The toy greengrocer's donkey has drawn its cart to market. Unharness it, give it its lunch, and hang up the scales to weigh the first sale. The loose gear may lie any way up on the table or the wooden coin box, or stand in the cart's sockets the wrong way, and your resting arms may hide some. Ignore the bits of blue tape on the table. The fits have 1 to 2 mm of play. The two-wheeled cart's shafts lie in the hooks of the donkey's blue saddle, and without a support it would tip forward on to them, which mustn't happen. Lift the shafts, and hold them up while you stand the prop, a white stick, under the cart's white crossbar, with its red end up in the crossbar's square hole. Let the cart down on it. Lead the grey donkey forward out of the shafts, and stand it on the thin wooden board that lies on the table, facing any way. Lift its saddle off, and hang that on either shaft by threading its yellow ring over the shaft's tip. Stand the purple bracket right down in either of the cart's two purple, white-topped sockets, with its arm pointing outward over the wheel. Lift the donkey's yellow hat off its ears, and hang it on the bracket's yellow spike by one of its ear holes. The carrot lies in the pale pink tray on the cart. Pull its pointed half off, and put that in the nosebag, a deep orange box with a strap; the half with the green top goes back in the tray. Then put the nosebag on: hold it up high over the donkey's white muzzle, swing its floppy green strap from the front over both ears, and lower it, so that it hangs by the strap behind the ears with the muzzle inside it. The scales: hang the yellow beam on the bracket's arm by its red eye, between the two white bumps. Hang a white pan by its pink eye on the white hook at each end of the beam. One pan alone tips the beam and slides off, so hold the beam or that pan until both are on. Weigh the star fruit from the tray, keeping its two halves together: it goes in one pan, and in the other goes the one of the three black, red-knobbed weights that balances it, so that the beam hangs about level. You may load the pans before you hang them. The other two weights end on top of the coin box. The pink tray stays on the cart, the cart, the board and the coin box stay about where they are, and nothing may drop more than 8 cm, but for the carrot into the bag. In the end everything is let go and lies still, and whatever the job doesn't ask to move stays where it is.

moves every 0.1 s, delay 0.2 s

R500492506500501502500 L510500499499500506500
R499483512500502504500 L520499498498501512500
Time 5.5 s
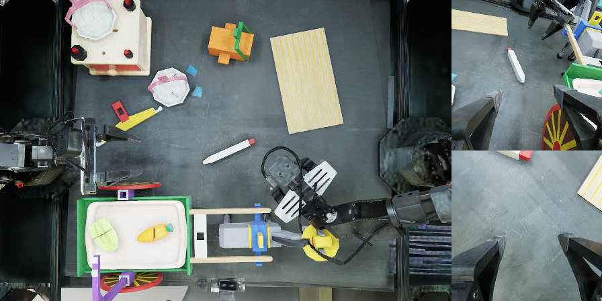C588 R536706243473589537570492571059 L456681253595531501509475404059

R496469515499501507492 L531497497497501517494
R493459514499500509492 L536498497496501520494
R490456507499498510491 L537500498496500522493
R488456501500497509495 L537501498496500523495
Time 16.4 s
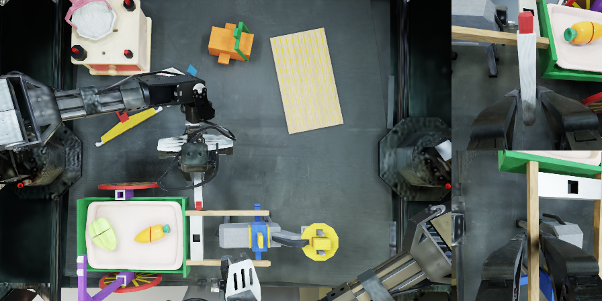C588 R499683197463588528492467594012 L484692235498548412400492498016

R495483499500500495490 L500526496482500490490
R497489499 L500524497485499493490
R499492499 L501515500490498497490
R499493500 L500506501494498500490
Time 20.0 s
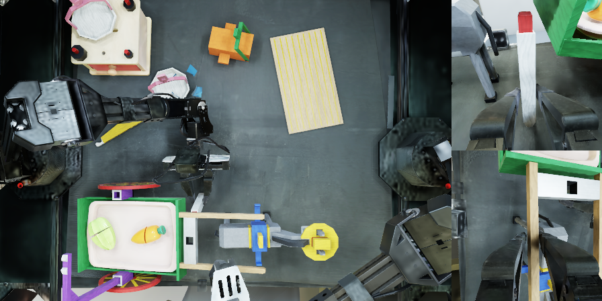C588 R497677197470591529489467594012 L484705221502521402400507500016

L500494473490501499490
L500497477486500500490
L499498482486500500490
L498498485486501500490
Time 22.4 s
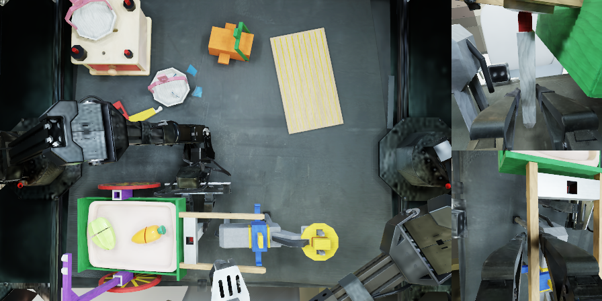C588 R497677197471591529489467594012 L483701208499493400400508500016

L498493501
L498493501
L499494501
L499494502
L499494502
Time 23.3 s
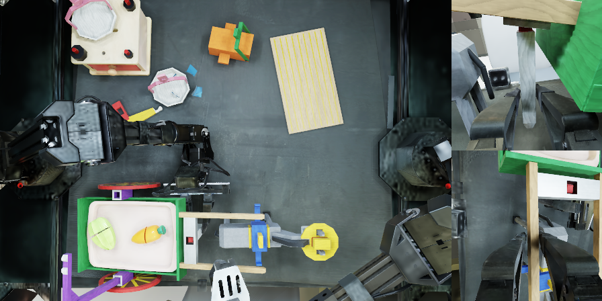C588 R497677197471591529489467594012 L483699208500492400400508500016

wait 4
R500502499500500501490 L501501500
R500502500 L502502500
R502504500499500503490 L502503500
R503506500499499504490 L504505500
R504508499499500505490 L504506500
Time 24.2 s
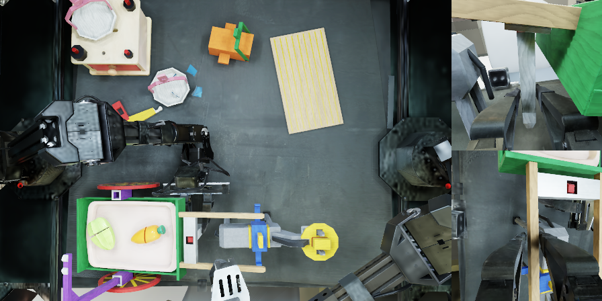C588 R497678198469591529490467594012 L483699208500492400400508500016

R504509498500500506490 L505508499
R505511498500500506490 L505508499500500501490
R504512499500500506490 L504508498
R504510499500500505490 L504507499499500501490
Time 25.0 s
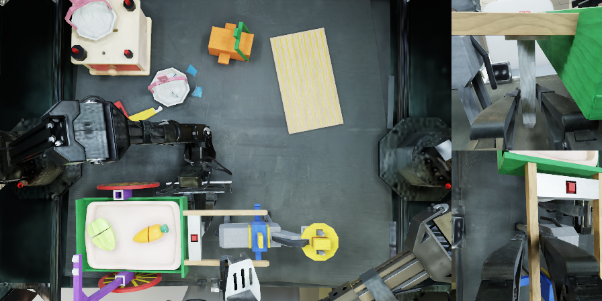C588 R499683198458586528494466594012 L484703208500494400400508499016

R502504498 L502502498
R502505499500500500514 L501502498499501501516
R502505499500500500512 L502502499499501501516
R501502498500500500509 L501501499500500501512
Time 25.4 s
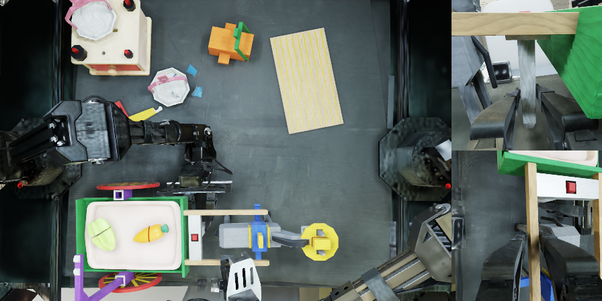C588 R499684198458586528494466594014 L485703208500493400400508500018

R501500498 L499504499
L499503499
L499503499
L499502499
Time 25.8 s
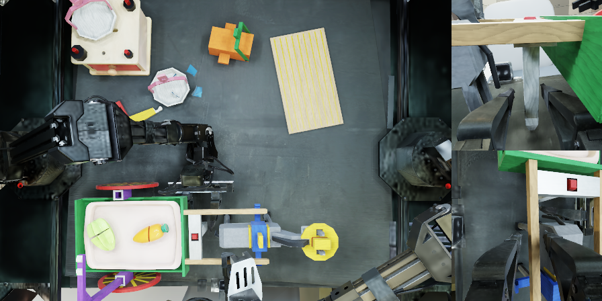C588 R500684198458586528494466594023 L485703208500493400400508499030

L499502499
hold
hold
hold
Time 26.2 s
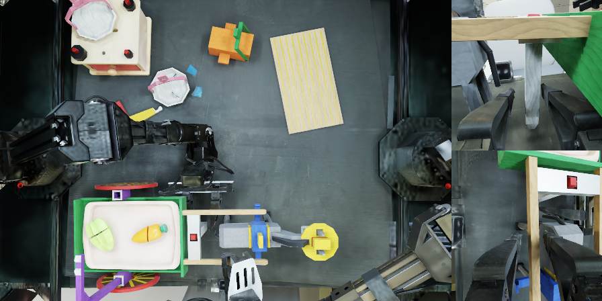C588 R500684198458586528494466594023 L485703208500493400400507500030

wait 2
R504491496 L498501511
R509482493 L498502522
R509470489498499502500 L500502535505499500500
R508462486497499504500 L504501546510498499500
R487465486493500510500 L507498551517498497500
R468473487490500515500 L509493554523498494500
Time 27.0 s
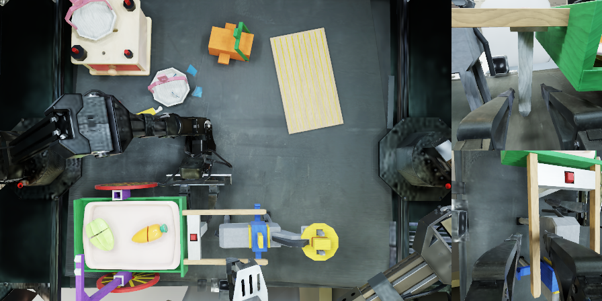C588 R503678195457586528495466594023 L483706217499498400400504501030

R459481489490500517500 L499478546523498493500
R458490493491500516500 L488463537520497492500
R458499495492500514500 L474449525517498492500
R459502495493499513500 L466444518515499492500
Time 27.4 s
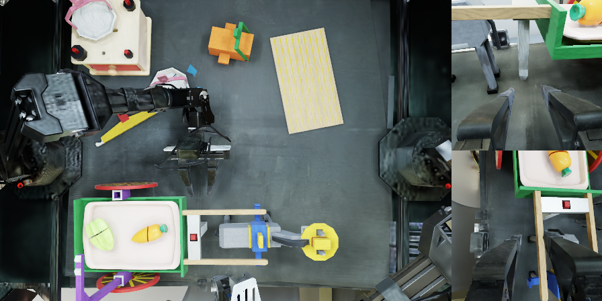C588 R492670189442579518499477597023 L482701232501523403400508501030

R459505494493499512500 L467449512514500492500
R459507494493499512500 L471458509514500493500
R460510494493498511500 L472463506515500493500
R460511494493498510500 L471464505517501492500
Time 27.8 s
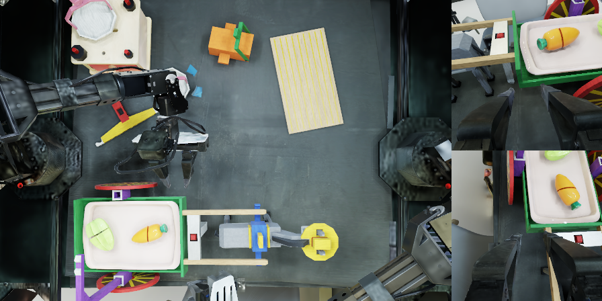C588 R480671186431572511500485599023 L472685236503538408401515503030

R459515494493498510500 L471466504519502491500
R458518494493498510500 L472468503520503490500
R464518496494497508500 L471469500523504489500
R471514497495498506500 L471468499526505488500
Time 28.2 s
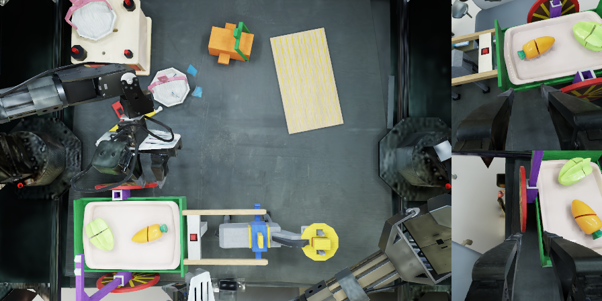C588 R467676183423563503499495600023 L461673238505557418403522509030

R482508500497499504500 L473471499526505488500
R490503501 L477474499525505488500
R494499503 L480474498525505486500
R496499503 L480472497527506485500
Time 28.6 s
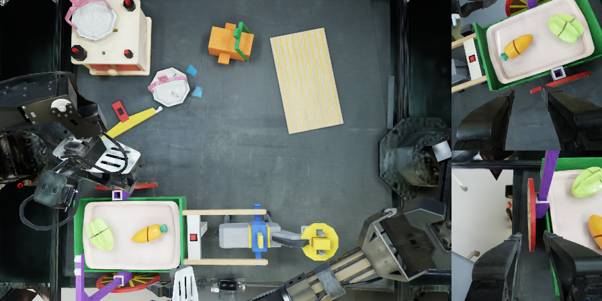C588 R459681181419558497496500600023 L448662237509580441408529525030

R496499503 L483473496525507484500
R496499503 L486475495522508484500
R496500503 L488476493520510482500
R497500503 L488476491520511480500
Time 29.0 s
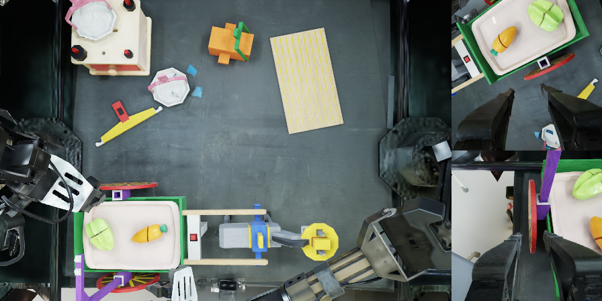C588 R459680181418558497496500600023 L440653235520592467416533543030

L490478487517513479500
L492481484515515479500
L494486482512515479500
L495490480510515480500
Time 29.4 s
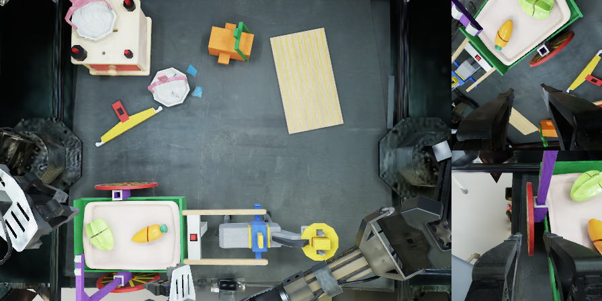C588 R458680182418557498497500600023 L434646231539591483433540563030

L496493475509517479500
L496495471508518479500
L497499466508518479500
L498503462508517480500
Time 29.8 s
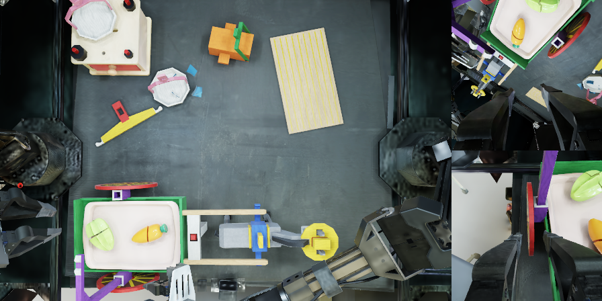C588 R458680181418557497497500600023 L430643223556581482459546578030

L500508462510514482500
L500511461511511484500
L501516461513508485500
L501519460515507486500
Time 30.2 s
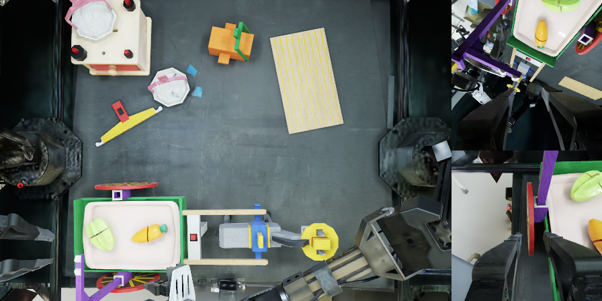C588 R458680181418557497497500600023 L429645211568570478483544588030

L502524461517506488500
L503528462518504489500
L505535463521503489500
L505541463523502489500
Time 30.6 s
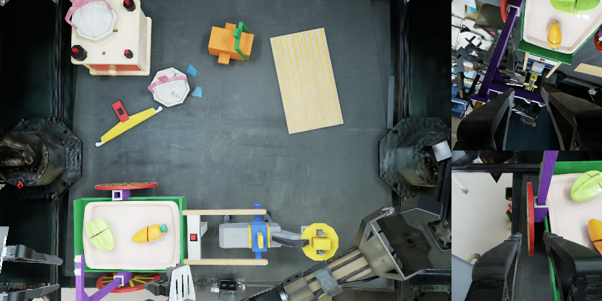C588 R458680181418557497497500600023 L429653199575564486494527596030

L505536469520502491500
L504528475515502494500
L504512483507501496500
L503502489502501497500
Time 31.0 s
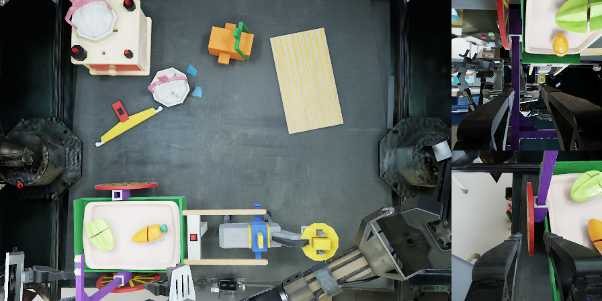C588 R458680182418557497497500600023 L430666190580559500497504600030

L503497492
L502496492
L502497493
L502497493
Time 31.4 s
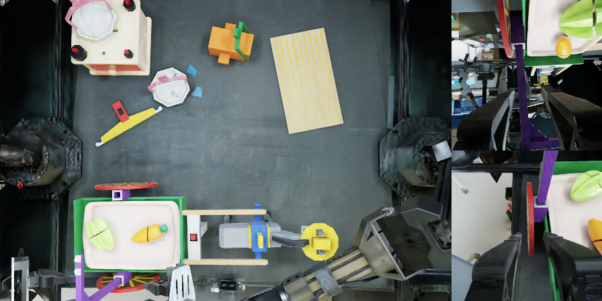C588 R458680182418557497497500600023 L431669189582558502498500600030

L501497495
L501498497
hold
hold
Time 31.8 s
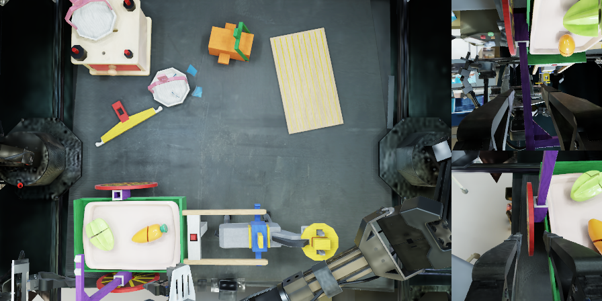C588 R458680182418557497497500600023 L431668187582557501498500600030

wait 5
R495504500 L507505500
R489509500 L514511499
R482513500 L523518501
R477515503 L529523504502499500500
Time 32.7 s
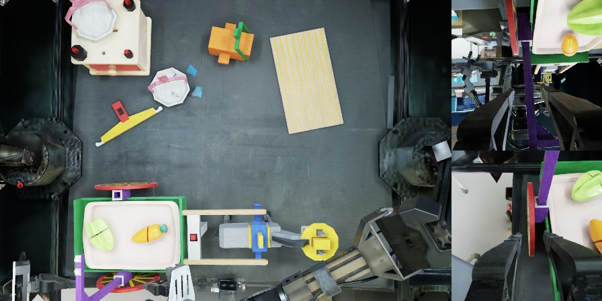C588 R457682181418558497496500600023 L433669185582557500499501600030

R479513504 L526521504
R483510503 L522518505
R490505502 L512511504
R496500501 L505507505
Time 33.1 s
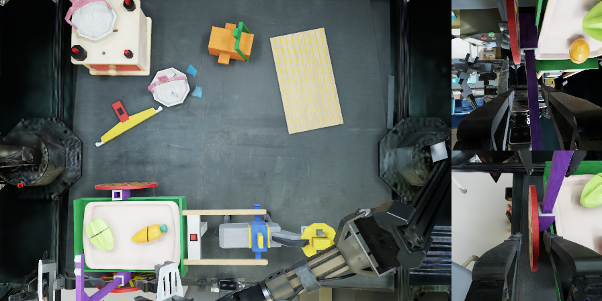C588 R450687181418558497496500600023 L442675185582557500499501600030

R498497501 L501504504
R499498502 L501504504
R499498502500500500495 L501504505
R499498502500500500495 L501503505
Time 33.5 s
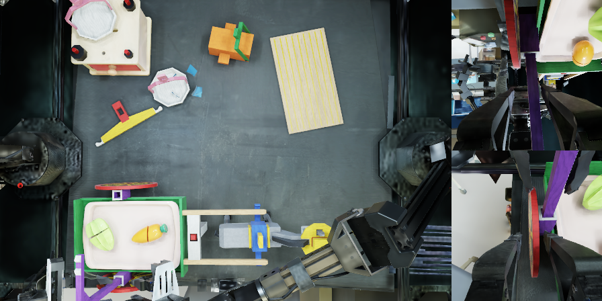C588 R449688181418558497497500600023 L443676185582557500499501600030

R499498502 L501502504
R499498501 L501501503
R499498501
hold
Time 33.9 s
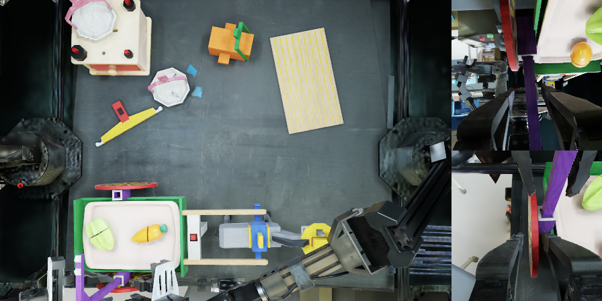C588 R449687181418558497497500600019 L443676186582557501499500600030

R500500500500500500495 L500500501500499500489
R500500501500500500495 L500500500500500500489
L500500500500500500494
hold
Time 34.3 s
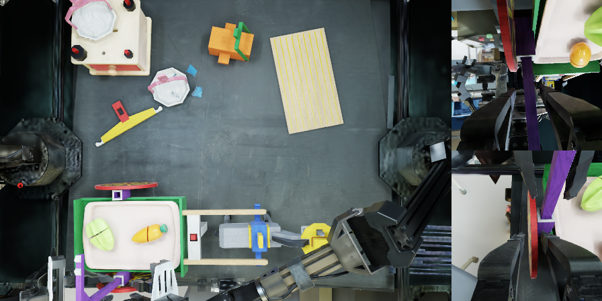C588 R449687181418558497497500600016 L443676186582557501499500600024

hold
hold
R501500500500500500486 L500500500500500500480
R501501500500500500486 L500500500500500500480
R501501499500500500494 L500500500500500500490
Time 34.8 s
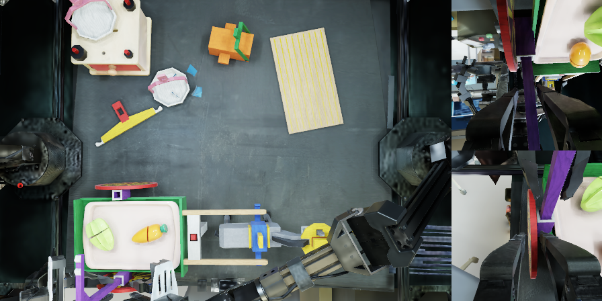C588 R449687181418558497497500600007 L443676186582557501499500600012

R501501500500500500494 L500500500500500500490
R501501499500500500494 L500500500500500500490
hold
hold
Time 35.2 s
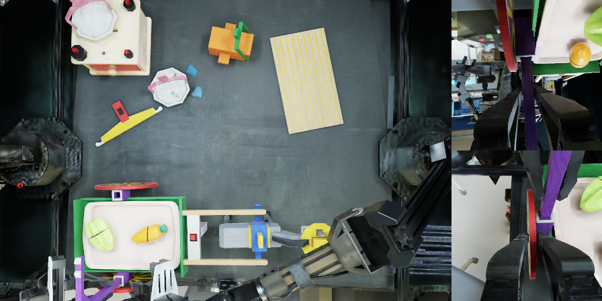C588 R449687181418557497497500600007 L443676186582557501499500600012

R501501498
hold
L499497500
L499494500
L499493499
L499490499
L499488499
L499487498
L499488498
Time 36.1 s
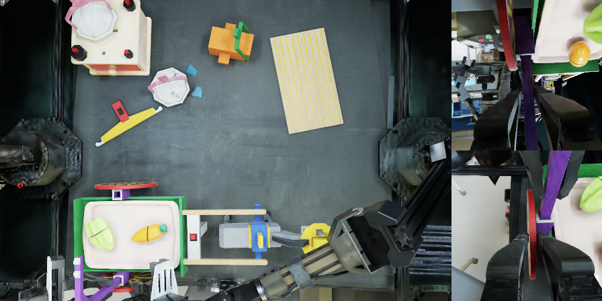C588 R449687182418557498497500600007 L443675187582557502498499600012

L499487498
L499488498
L499487498
L499487498
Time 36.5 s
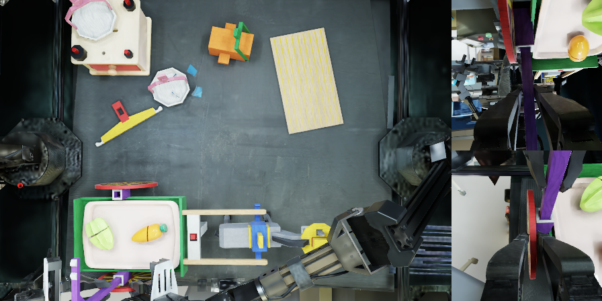C588 R449687182418557498497500600007 L443673187582557502498499600012

L499488498
L499488498
L498487498
L498487498
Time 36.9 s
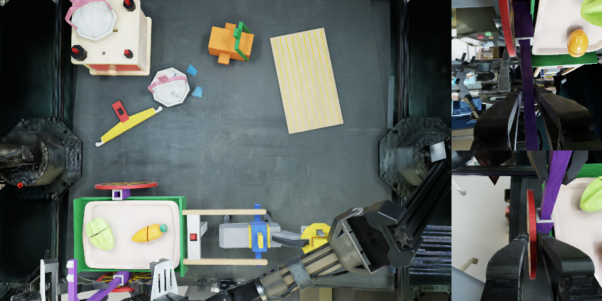C588 R449687182418557498497500600007 L442671187582557502498499600012

L499487498
L499487498
L499488498
L499488498
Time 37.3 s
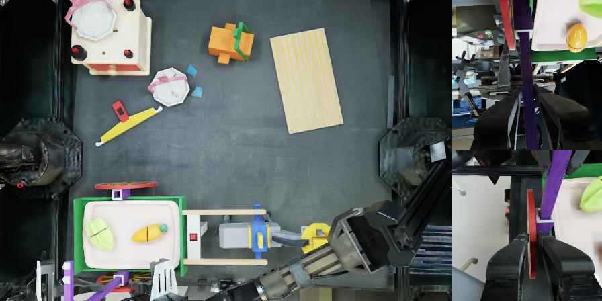C588 R449687182418557498497500600007 L442668187582557502498499600012

L499487498
L498488497
L498487496
L498487496
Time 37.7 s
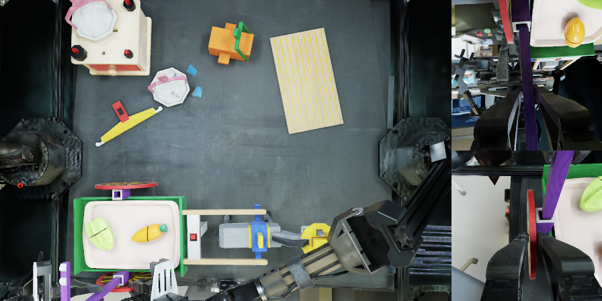C588 R449687182418557498497500600007 L442666187582557503497499600012

L498488496
L498487496
L498487495
L498488495
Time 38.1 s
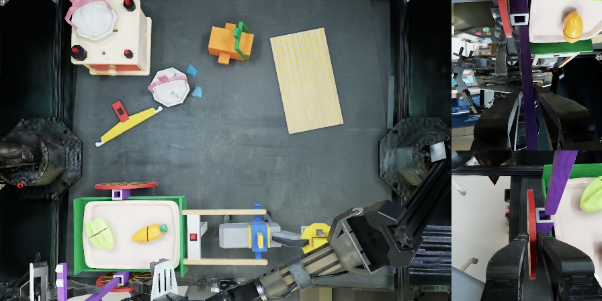C588 R449687182418557498497500600007 L442663188582557504497498600012

L498491495
L498493496
L498493495
L498494495
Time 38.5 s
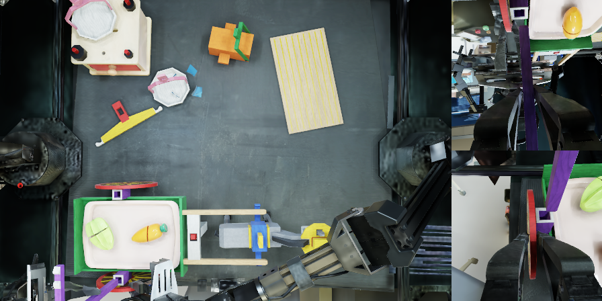C588 R449687182418557498497500600007 L442662188582557504497499600012

L498496497
L499497498
L499498499
hold
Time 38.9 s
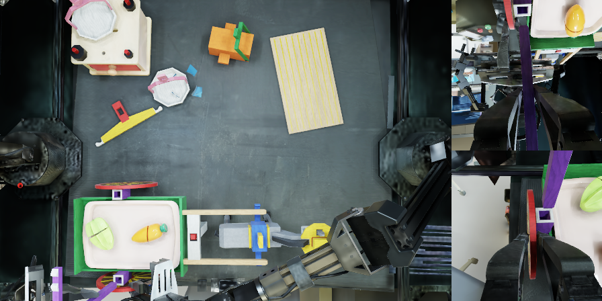C588 R449687182418557498497500600007 L442661187582557502498500600012

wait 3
L501497508
L501495516502500500490
L501498529504500501490
L502503539506500501490
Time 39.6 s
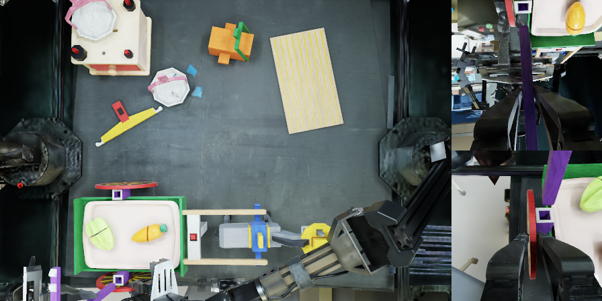C588 R449687182418557498497500600007 L441658188582557501499500600012

L503506543505500501490
L503507543504500501490
L502507541504499502490
L501508540504499502490
